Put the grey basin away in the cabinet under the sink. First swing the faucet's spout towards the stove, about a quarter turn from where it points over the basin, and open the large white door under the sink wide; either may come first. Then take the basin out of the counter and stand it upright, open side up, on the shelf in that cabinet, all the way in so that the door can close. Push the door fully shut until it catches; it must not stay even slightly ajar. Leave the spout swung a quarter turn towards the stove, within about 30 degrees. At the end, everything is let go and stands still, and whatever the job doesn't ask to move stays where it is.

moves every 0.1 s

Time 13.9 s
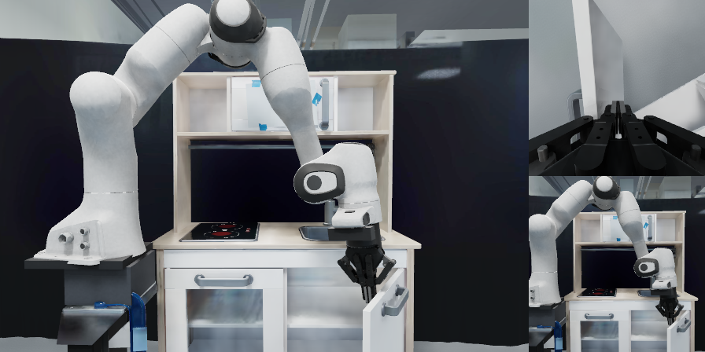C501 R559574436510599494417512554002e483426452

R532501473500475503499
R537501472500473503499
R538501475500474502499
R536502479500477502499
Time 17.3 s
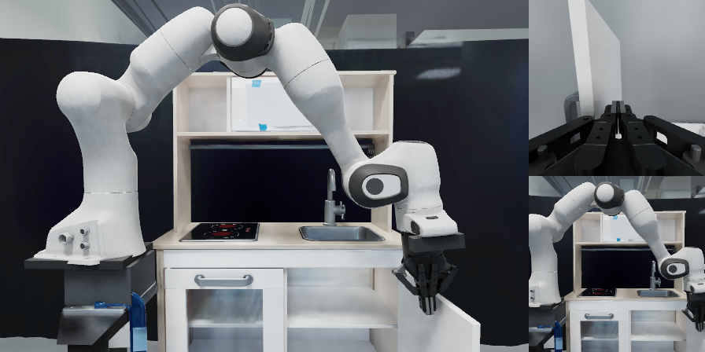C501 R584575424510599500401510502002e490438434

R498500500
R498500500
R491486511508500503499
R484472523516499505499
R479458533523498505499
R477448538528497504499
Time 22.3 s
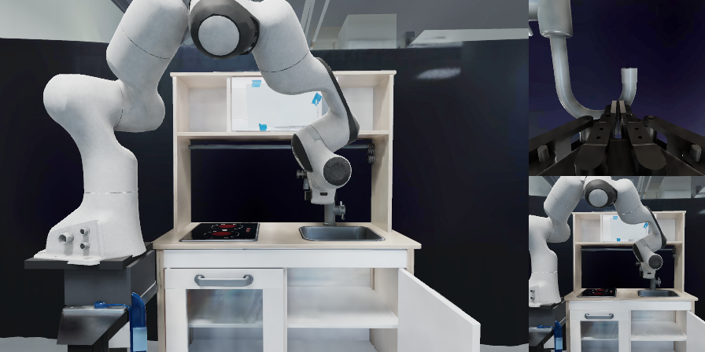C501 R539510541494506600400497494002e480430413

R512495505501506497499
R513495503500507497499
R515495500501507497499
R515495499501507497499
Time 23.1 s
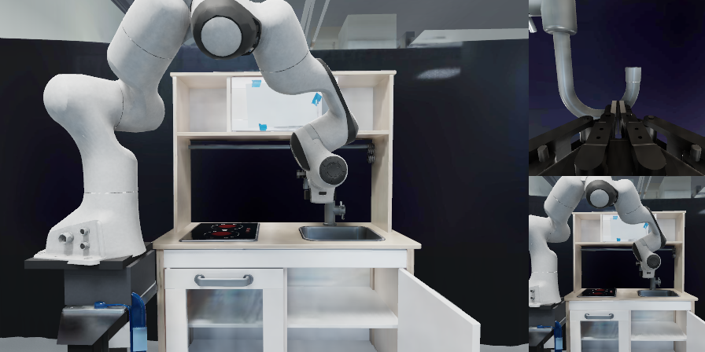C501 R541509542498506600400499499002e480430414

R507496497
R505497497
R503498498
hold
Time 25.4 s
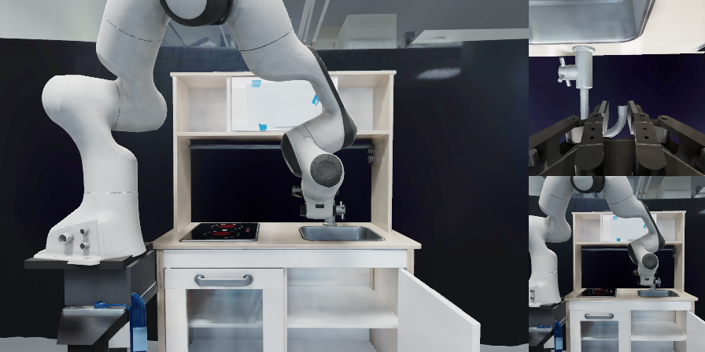C501 R536525512504526597400499504027e471421408

R476531465487495503509
R478526469488496503500
R480523472489496503510
R481520476489496503510
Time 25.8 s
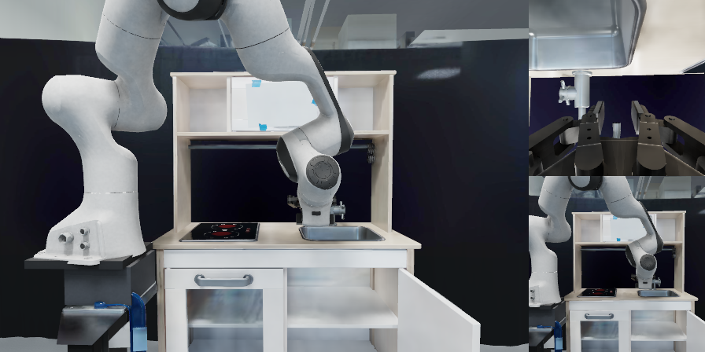C501 R533533505503534594400498504037e470419408

R482519478490496502509
R483517480491496502500
R484515482492496502500
R485513484493496502500
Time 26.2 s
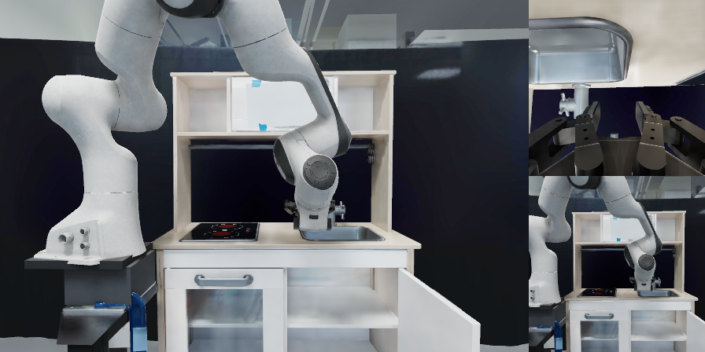C501 R531537500503539592400498504041e469419409

R486511486493496502500
R486510487493496502500
R486510487493496502500
R486510487494496502500
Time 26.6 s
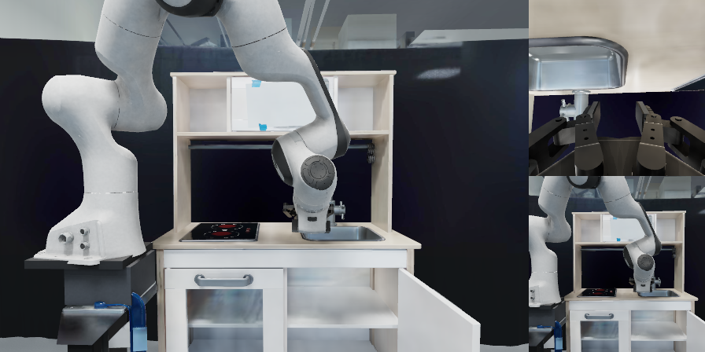C501 R530539498503541591400498504041e469418409

R487509489494495502500
R488507491495495502500
R489505493495496502500
R490504494496496502500
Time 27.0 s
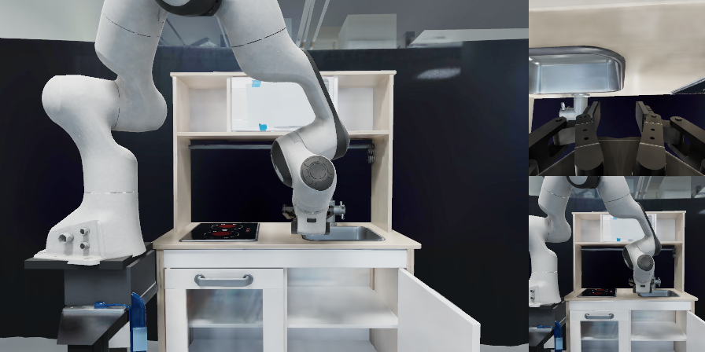C501 R530540497503542591400498504041e469418408

R490504494496496502500
R490504494496496502500
R491503495496497502500
R494501497497498502500
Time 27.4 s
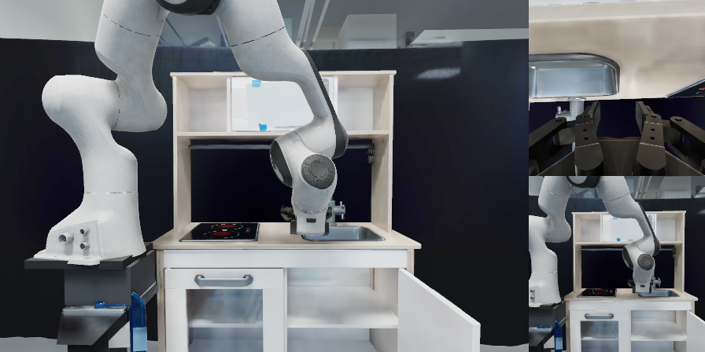C501 R528541496500544590400497502041e468417409

R496500499
R498499501
hold
hold
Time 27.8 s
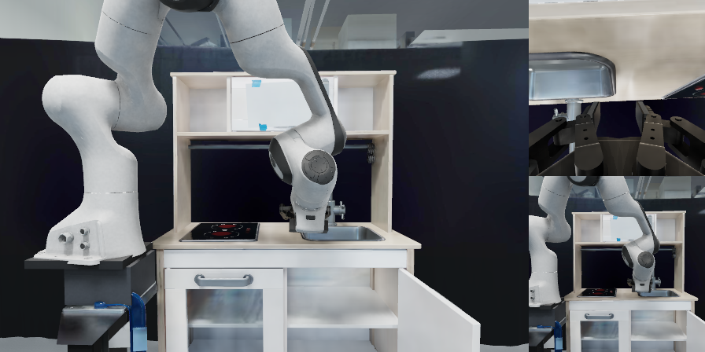C501 R527541496499546589400496501041e468416411

hold
hold
hold
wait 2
R501507500505500499500
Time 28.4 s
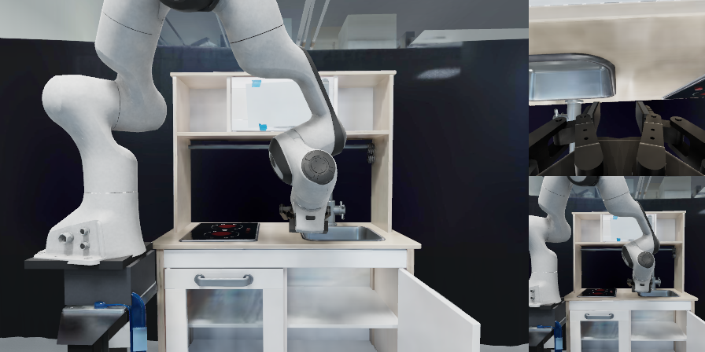C501 R527541495499546589400496501041e468416410

R501512499507500499500
R501517499509500499500
R504515500508500498500
R507514502508501498500
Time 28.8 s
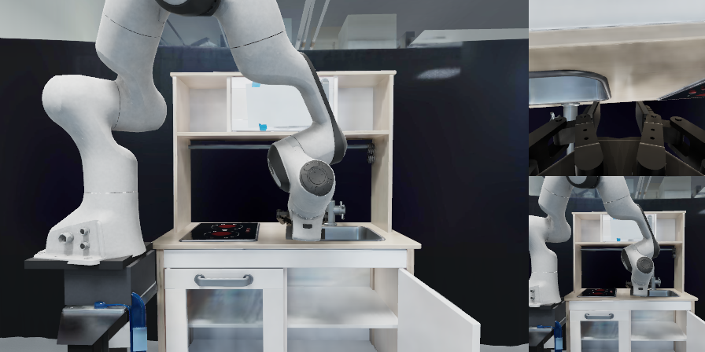C501 R524544494497543590400494500041e469419408

R510512503508501497500
R510511502507501497500
R510511501507501497500
R510511501506501497500
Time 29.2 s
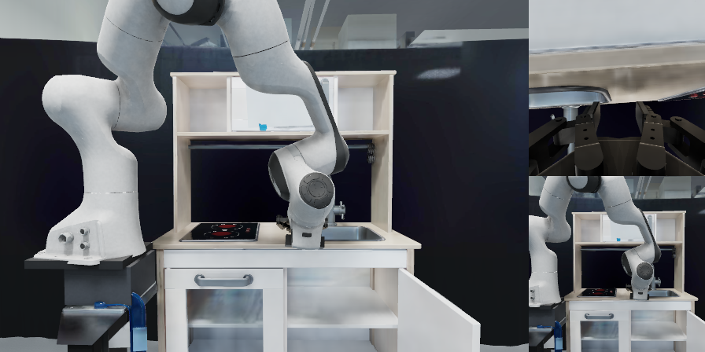C501 R524547494498540592400493500041e471423406

R510511502505500497500
R510509502504500497500
R510506503504500497500
R509506502503501497500
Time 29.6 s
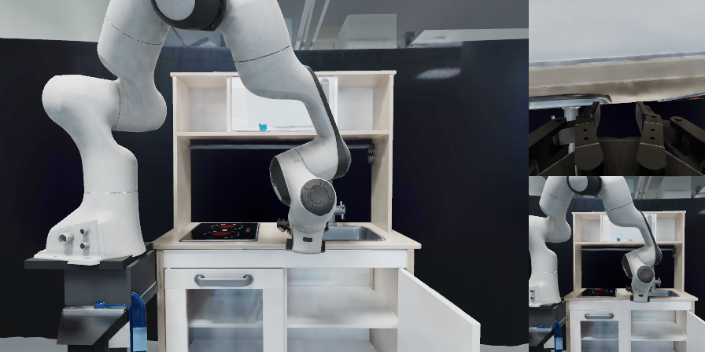C501 R525548494497538592400493500041e472425405

R509506502503501497500
R509505502503501497500
R509505502503501497500
R508504502502501497500
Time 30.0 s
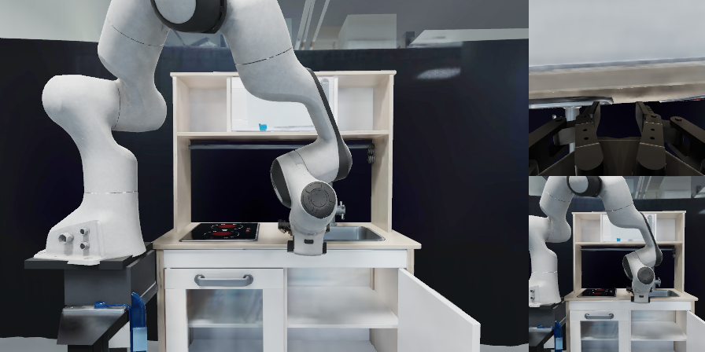C501 R526549494498537593400495500041e473427404

R506503502
R503502501
hold
hold
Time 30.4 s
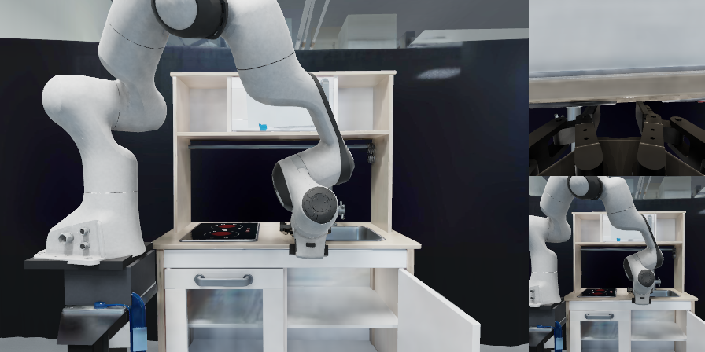C501 R527550495499535594400496500041e473429403

hold
R500500499499500500486
R500500499499500500486
R500500499499500500478
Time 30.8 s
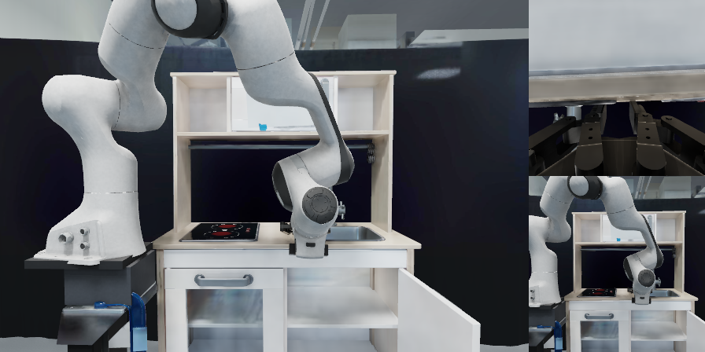C501 R527550495499535594400496500027e473429403

R501501499499500500490
R501501499499500500484
R499502499499500500492
R498502500499500501483
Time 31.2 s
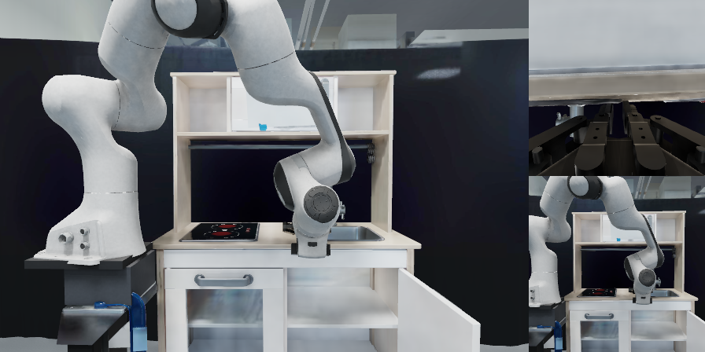C501 R528550495500535594400497501012e473429403

R495503501499500501488
R496503501499500501488
R496503501499500501488
R497495500
R498488500
R498474498500499500490
R498460497
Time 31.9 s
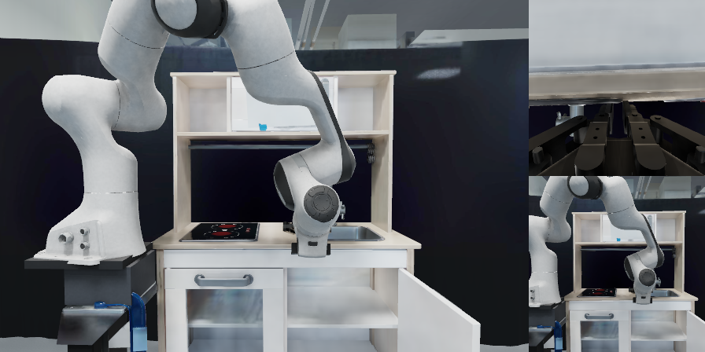C501 R529549495500535594400498501012e472428403

R498444495502500499490
R495432493503500499490
R494423490505500498490
R493419487506500498490
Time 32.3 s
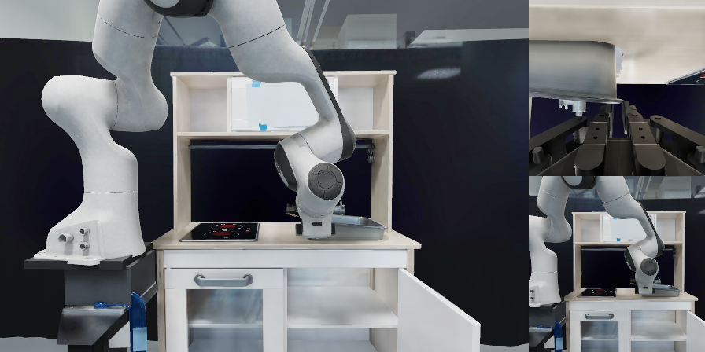C501 R530534493500532595400502499012e466419404

R490438490504501500490
R489460494
R488478500
R489485504502501503490
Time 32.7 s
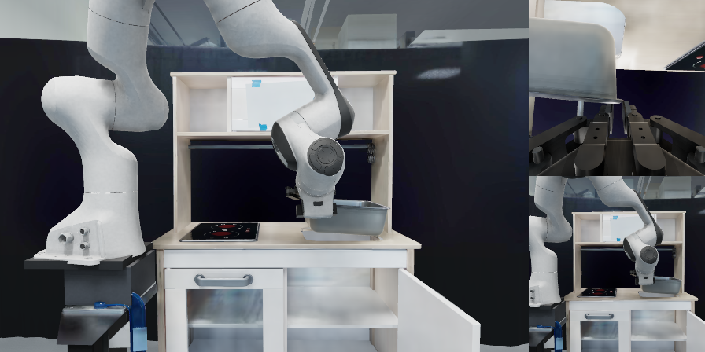C501 R530524490500532595400504499012e459411407

R491487506504501503490
R494486505504501502490
R495488503
R497490500
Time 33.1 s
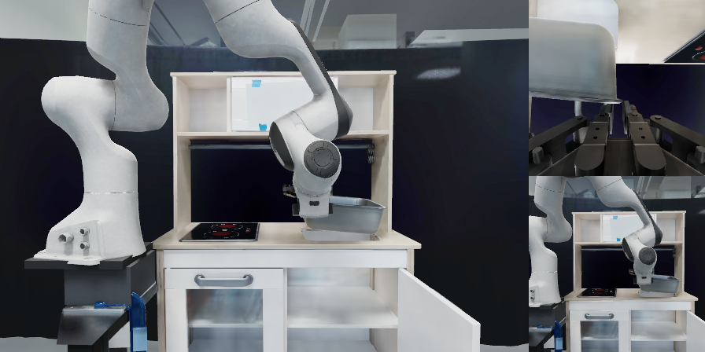C501 R528522491500529596400502500012e459410407

R498494499
R499497498
hold
hold
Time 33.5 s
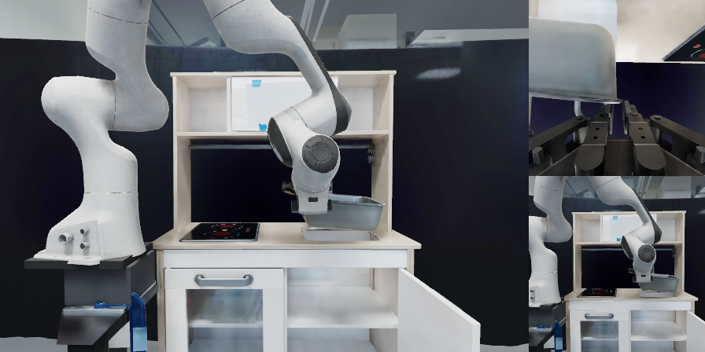C501 R528521491501529596400502500012e457408408

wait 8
R500500486
R499499471
R498499457501500499490
R497500460
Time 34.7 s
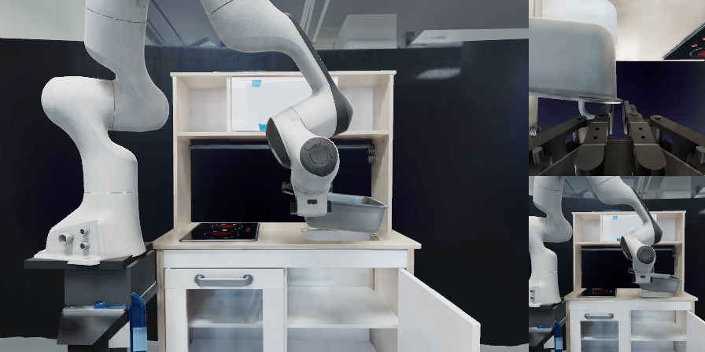C501 R528520485503527596400501503012e456408407

R496499456499498497490
R495498455498496496490
R494498452498495496490
R494499461497495496490
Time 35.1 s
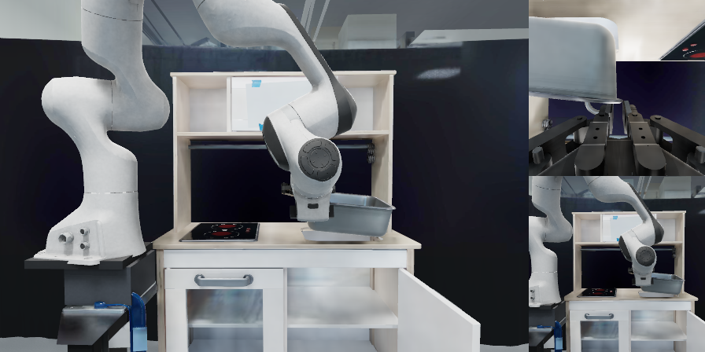C501 R527520472504525597400501504012e453409403

R494499459497496496490
R493499458497495496490
R492499453497495496490
R493499460497495496490
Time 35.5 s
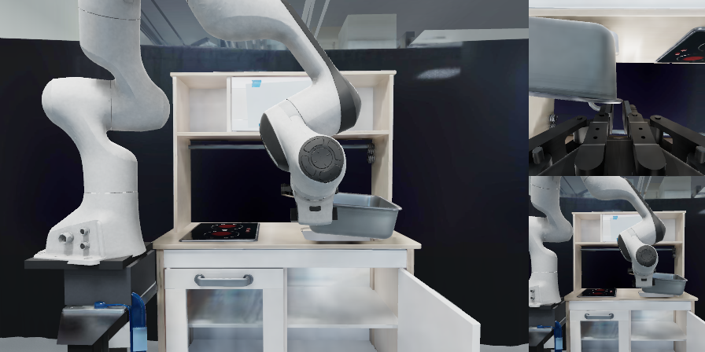C501 R527519461505524597400503504012e450409401

R493499458497496496490
R493499456497495496490
R492499452497495496490
R493500460497495496490
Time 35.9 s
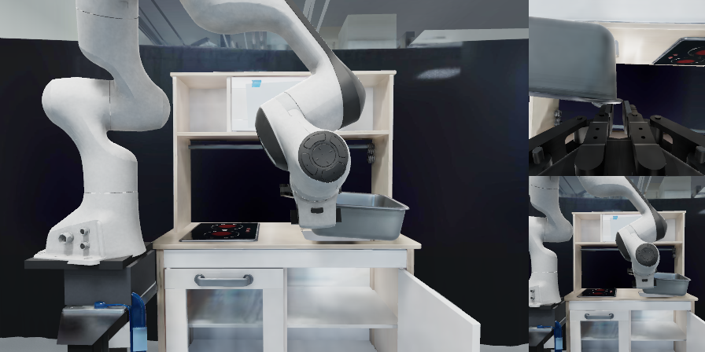C501 R526518449505524597400505504012e448409398

R494504459498496496490
R493507458498495497490
R493511453499495497490
R495511462499495497490
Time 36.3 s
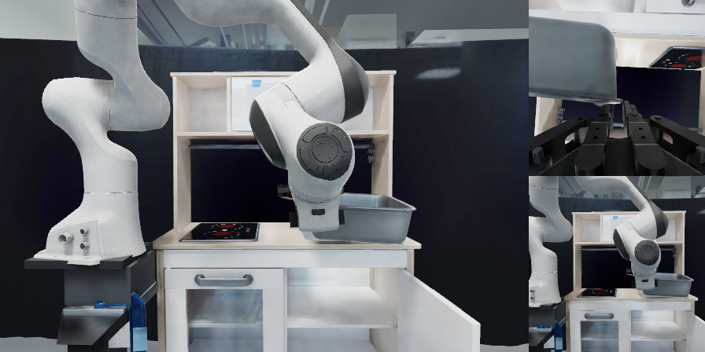C501 R524518437505525597400506504012e447410396

R497523467500495497490
R497534471500495497490
R497544472500494497490
R498537479501495497490
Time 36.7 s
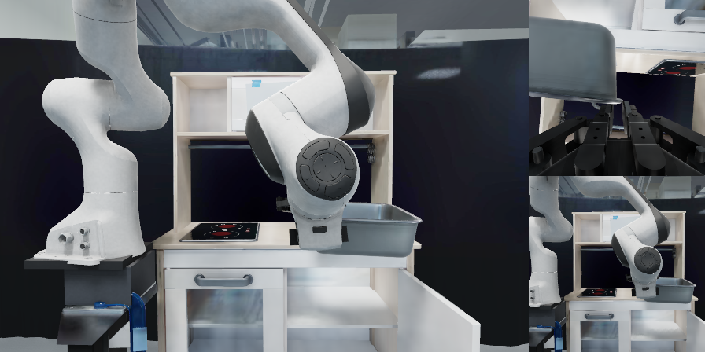C501 R523525428505525597400507503012e448416390

R500542486500495498490
R500547492499494498490
R500553495498493498490
R501547496497494498490
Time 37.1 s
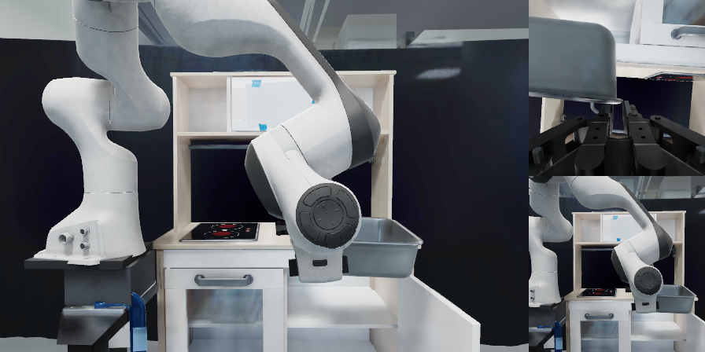C501 R523535426504522597400507503012e451425385

R502550496497494498490
R501553495496494498490
R501558495496494498490
R501549495496495498490
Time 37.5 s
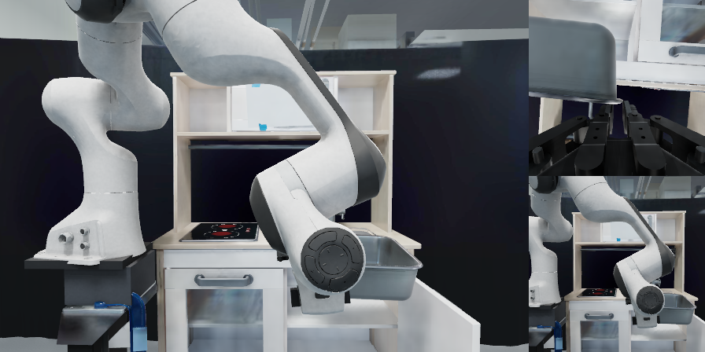C501 R523547426503522598400507502012e455434381

R501551496496495498490
R500554496496494498490
R500559496496494498490
R500550496496494498490
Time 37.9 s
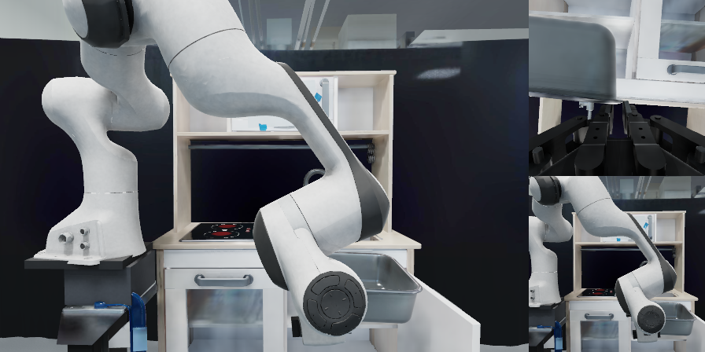C501 R523558427503521598400507501012e458444379

R501551503496494498490
R501552509496494498490
R501555513495493498490
R500546510495493498490
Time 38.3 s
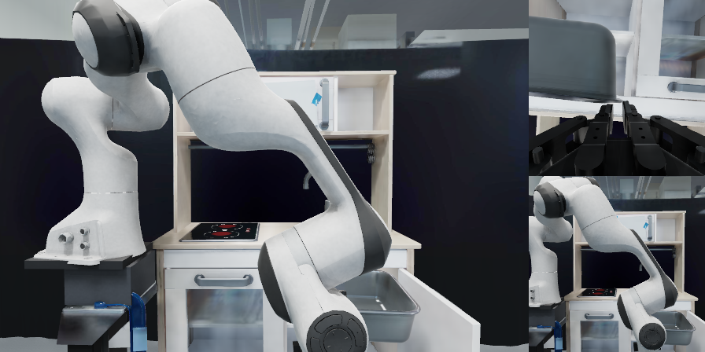C501 R524570430502521598400507500012e462453379

R500538519495493498490
R501531527495493498490
R502527535495493498490
R502521529495494497490
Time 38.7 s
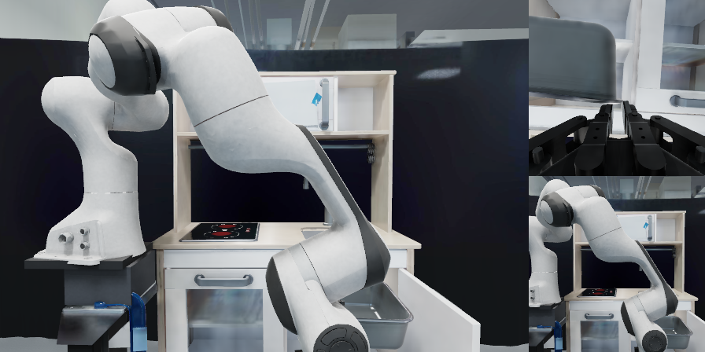C501 R524577438498522598400507497012e466459381

R502516534496495497490
R502512537496496497490
R502509543497496497490
R501508535497497498490
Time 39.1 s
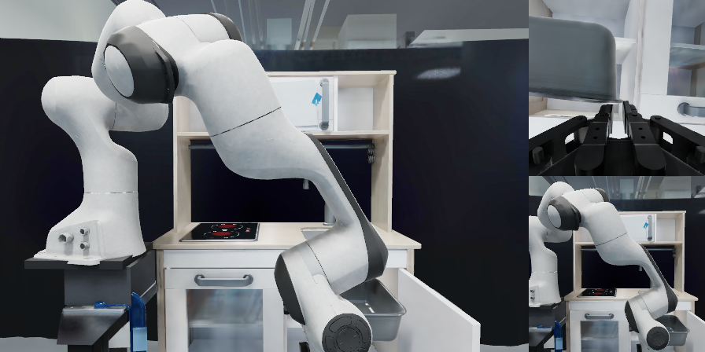C501 R525578449495522597401507493012e469460384

R501508537497498498490
R502510539497499498490
R502511541498499498490
R502512545498499498490
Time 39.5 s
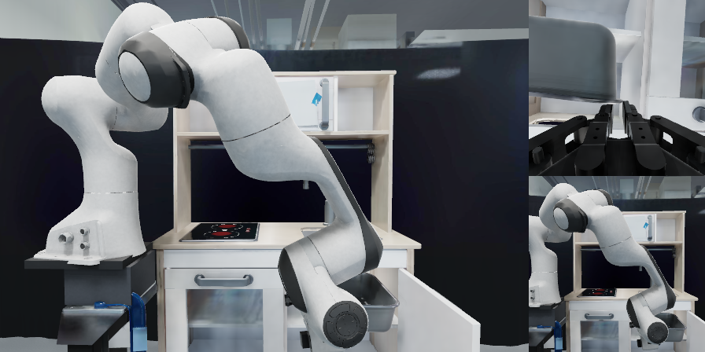C501 R526579461494522597401507492012e472461387

R503513547498499497490
R502514542498500497490
R503514543498500497490
R504514544498500497490
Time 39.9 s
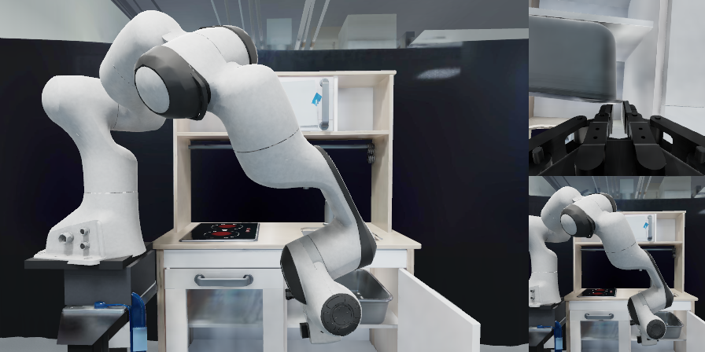C501 R527581474494522597401507492012e476464390

R503512533498500497490
R504512533498499497490
R504512530498499497490
R505512524498500497490
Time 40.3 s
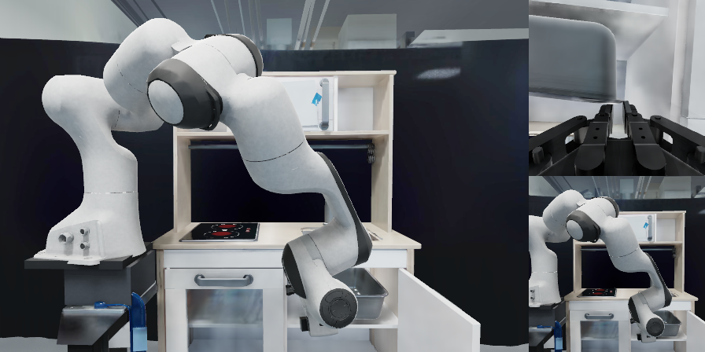C501 R528582484493521597401507492012e479466393

R506512523498500497490
R506512520498500497490
R507512518498500497490
R507512516498500497490
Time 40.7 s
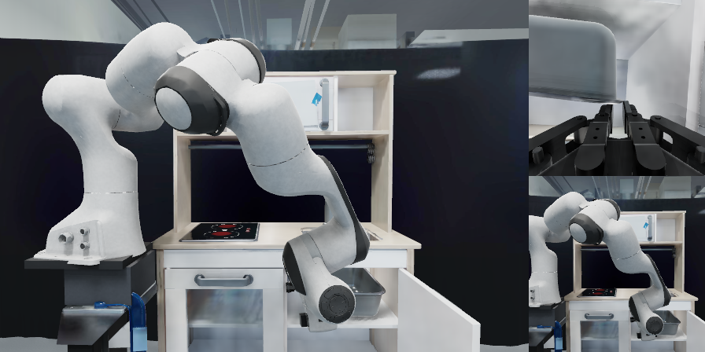C501 R528582490493521598401507491012e480468395

R507512514498500497490
R507514511497500497490
R507516510496501497490
R507517509495501497490
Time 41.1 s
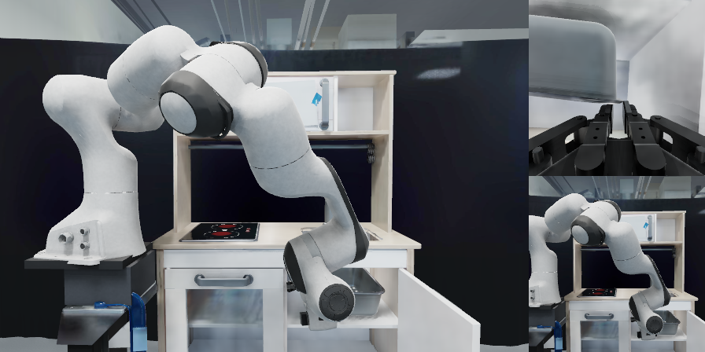C501 R529584492493522597401506492012e481469397

R507517510495500497490
R506515508496500496490
R506513506497500497490
R505513504497500497490
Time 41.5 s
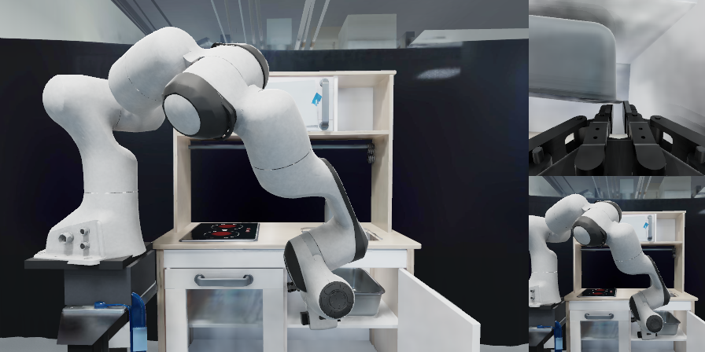C501 R530585494493524597401507491012e482469398

R505512503497500497490
R505512503497500497490
R505512503497500497490
R504510503498500498490
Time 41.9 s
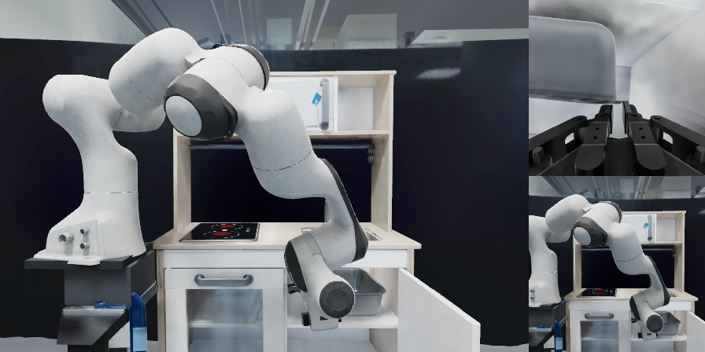C501 R530586494494525597401508491012e482469398

R503508502
R502505500
R500503499
R500502497
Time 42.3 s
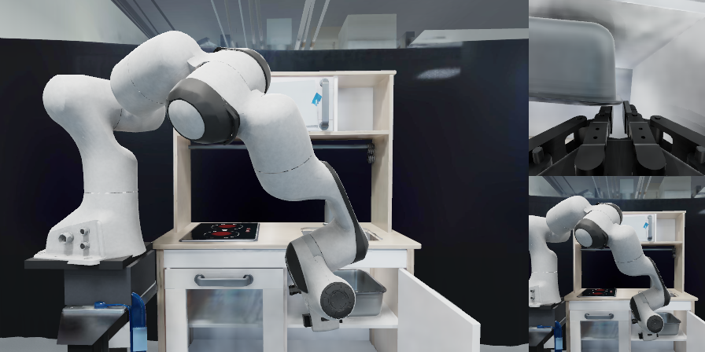C501 R531587495494525596401509491012e483471399

R500502497
R500502497
R500502497
R500502497
R500502497
R500502497
R500502497
R500502497
R500502497500500500514
R500502498500500500512
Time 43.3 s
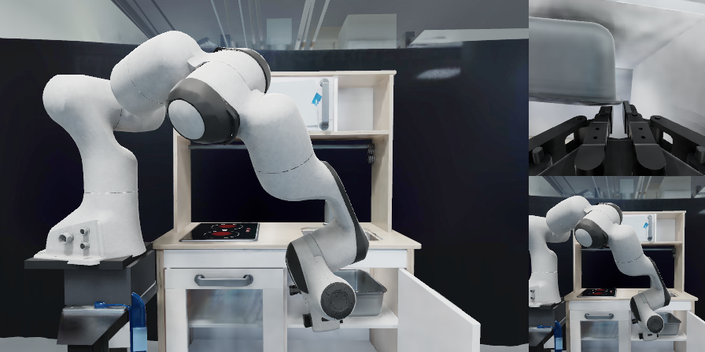C501 R531587495494526596401509491016e483471399

R499502498500500500512
hold
R497497505
R497497506
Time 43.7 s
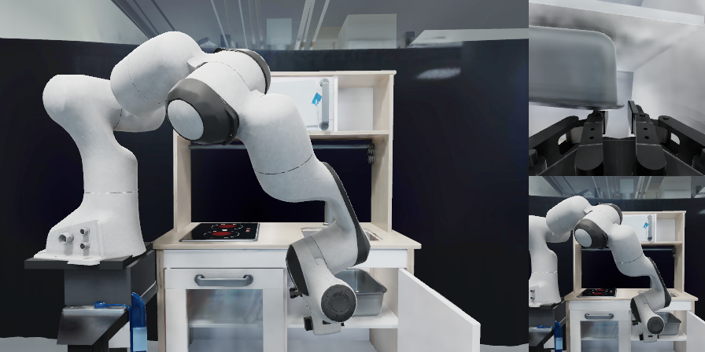C501 R532588493495526596401509492024e483471399

R497497506
R497497504
R497497504
R498497503
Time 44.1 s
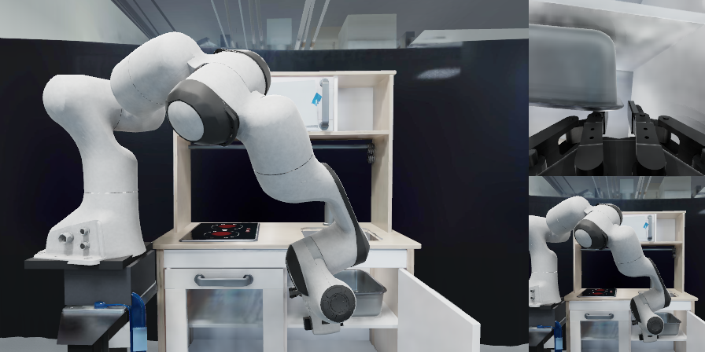C501 R531588494494526596401509492024e483471399

R498497503
R499491491503499499500
R500485480505499498500
R501482465504499498500
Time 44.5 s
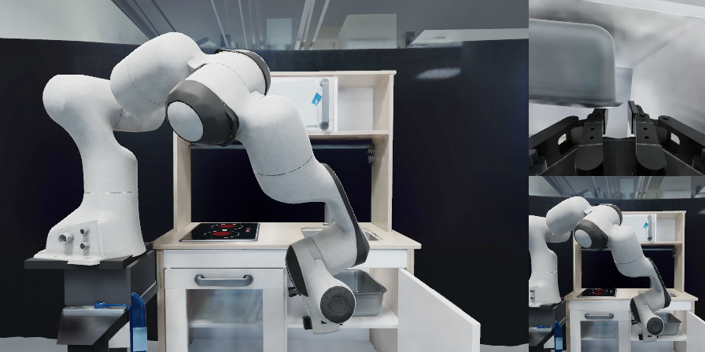C501 R531587494494523597401509492024e482471399

R503482451
R502483445499498498500
R501484443496497498500
R499484444493496499500
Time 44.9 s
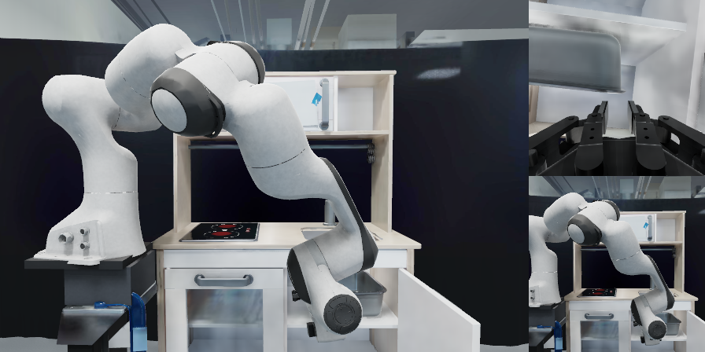C501 R533584480497523597401511494024e479468394

R498484445491495500500
R495486457492494501500
R497483458491494500500
R499481457489493499500
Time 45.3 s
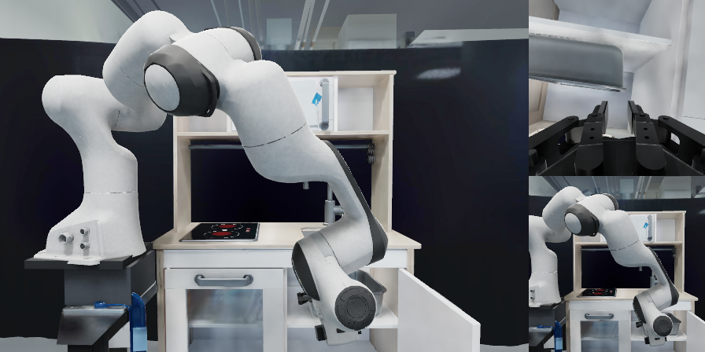C501 R535582468496530595401514492024e478461392

R501479452487492499500
R498481460489493500500
R504476459486492497493
R509472458482490494493
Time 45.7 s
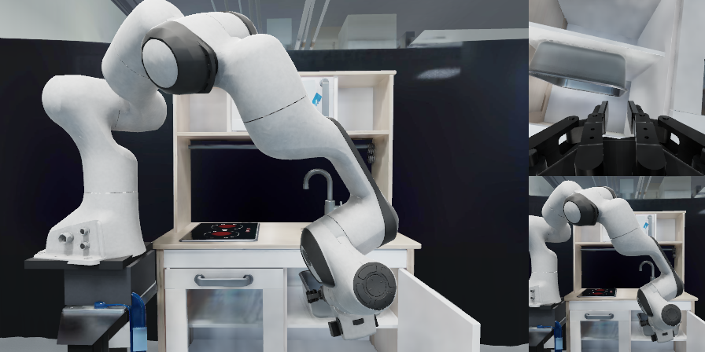C501 R539578457494539592403518486020e477453393

R514468456479488491489
R518466454476487489495
R520466455474486488491
R520467456473486488495
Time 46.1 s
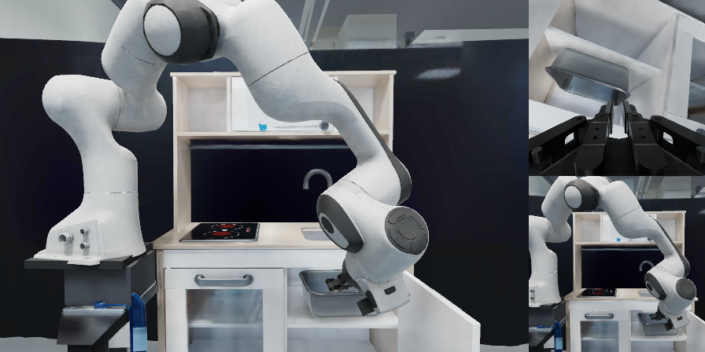C501 R547569446492557582408527472010e476442397

R521471458474487488491
R521475459474488488500
R513483468480490491500
R516487469481490491500
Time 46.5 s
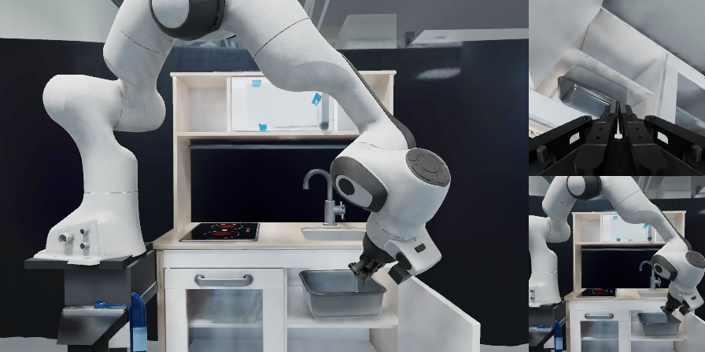C501 R555562437492573568415531458003e476433403

R521489468480490490500
R519492471483491492500
R526492471482491491490
R533492470481490490497
